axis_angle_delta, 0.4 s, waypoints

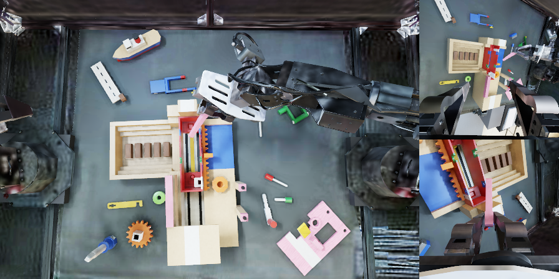R 124 7 194, 3 55 -84, 22 81 54, 11. L 59 255 393, 12 -49 -86, 19 -84 50, 61. Camera 0 1 699, 12 0 -99, 1 -100 0

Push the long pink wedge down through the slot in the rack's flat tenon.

right position: -0.9 0.5 0.8; rotation: 0.13 -0.58 0.81 6.6; gripper: 0.0
left position: 0.0 0.0 0.0; rotation: 0.08 0.51 0.86 0.1
